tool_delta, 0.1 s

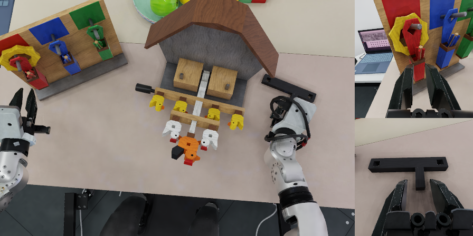R 277 796 225, 34 49 80, 92 1 -40, 32. L -305 650 209, 0 18 98, 99 11 -2, 16. Camera 820, 0 97 24, 100 0 0

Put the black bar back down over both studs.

R495503517500499498501 L500500500500500500501
